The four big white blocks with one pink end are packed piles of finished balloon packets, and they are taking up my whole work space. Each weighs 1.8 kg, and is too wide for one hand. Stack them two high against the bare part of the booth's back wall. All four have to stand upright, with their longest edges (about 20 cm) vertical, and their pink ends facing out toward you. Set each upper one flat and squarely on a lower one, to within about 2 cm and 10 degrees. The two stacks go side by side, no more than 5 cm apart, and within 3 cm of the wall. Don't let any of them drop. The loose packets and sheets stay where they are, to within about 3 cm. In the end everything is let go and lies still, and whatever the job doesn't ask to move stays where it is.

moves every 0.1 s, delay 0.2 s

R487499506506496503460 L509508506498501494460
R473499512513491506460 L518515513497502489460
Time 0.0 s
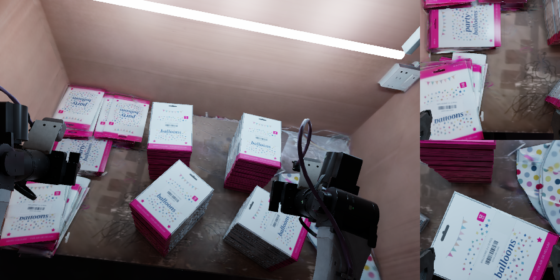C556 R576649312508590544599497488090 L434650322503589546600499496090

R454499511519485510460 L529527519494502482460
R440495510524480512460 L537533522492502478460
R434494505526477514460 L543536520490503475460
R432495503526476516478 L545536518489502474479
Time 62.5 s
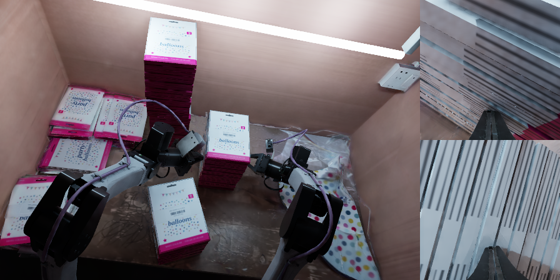C556 R557697365415525546540588525000 L521691355583546530543480412000

R429478462490481516500 L511474459505517489500
R448482474493486511500 L511476472506513491500
R464486484497491505500 L509479485506508493500
R489489494500498498500 L498483499507501496500
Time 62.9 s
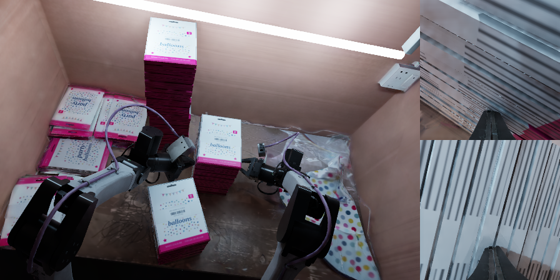C556 R551698361413525541537590524000 L516691351583547530543479412000

R511493503503504491500 L484487511507494499500
R517489502503506492500 L478483511507493498500
R523486501503507492500 L473481510507492499500
R518485500503505494500 L478485507505494499500
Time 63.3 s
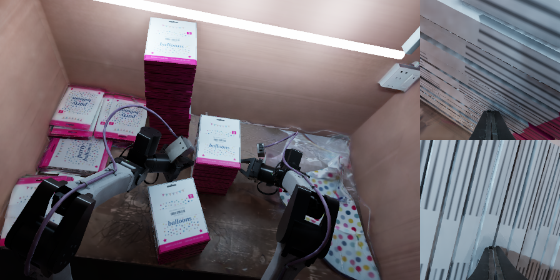C556 R552698361413527542539589523000 L515690352583546532544480413000

R512486500503504495500 L485493504503495500500
R504488500503502495500 L492501501502497501500
R501488500503501495500 L494503500
R500488500503501496500 L494504500
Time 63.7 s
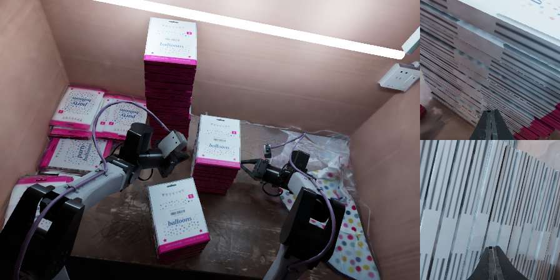C556 R557697361416528546542588521000 L511685354583543536547483413000

R500488500503501496500 L493503500
R500490500502500497500 L494502500
R499496500 L496498501
R499502499 L497496502
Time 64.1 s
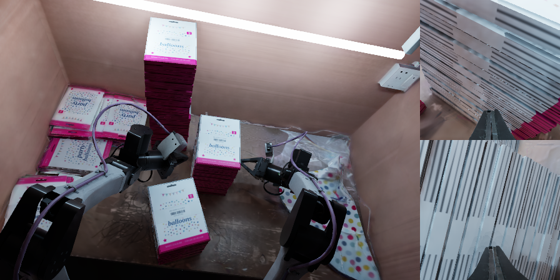C556 R558693361417529548544586524000 L510687353582544537548483414000

R499503499 L499497502
R499503500
R499502500
hold
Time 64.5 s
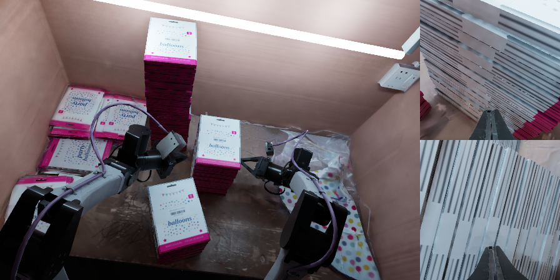C556 R558694361417530547545586523000 L509686354581543539549485414000

hold
hold
hold
hold
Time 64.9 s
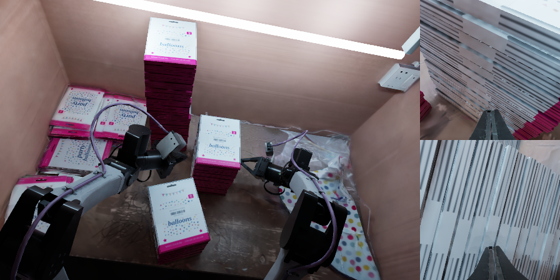C556 R557693361417530547545586523000 L509686354581543539549485414000

hold
hold
R500502500
R500502500
R500502500
R500502500
R500502500
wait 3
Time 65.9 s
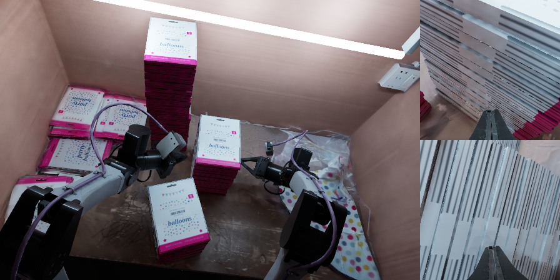C556 R558694361417530547545586523000 L509686354581543539549485414000

hold
R509500499501505501500 L491492499498501497500
R518500499501509501500 L482483498498501494500
R523500492500512503500 L471473493497502491500
R528495488501514504500 L467464486496504489500
R523488482502514506500 L468461476495506487500
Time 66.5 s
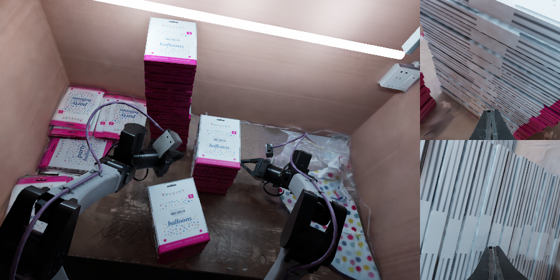C556 R560698360419530550544588518000 L503684355582541540551483415000

R516484479503513507500 L470466469492509486500
R506482475503510509514 L473475460489510486514
R500480473504507510513 L475481456487511486513
R492480470503504510540 L478488452486512486540
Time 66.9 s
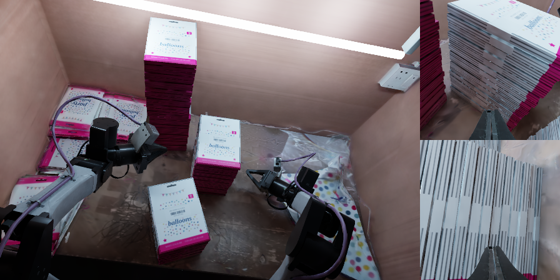C556 R565700351424527560538592507002 L491673350587532538547475415003

R485481467503502511531 L481492451485512486531
R478482467502499510540 L484499453485511487540
R473483468502497509528 L488503455486509488528
R473484473502496507536 L491507461488507490535
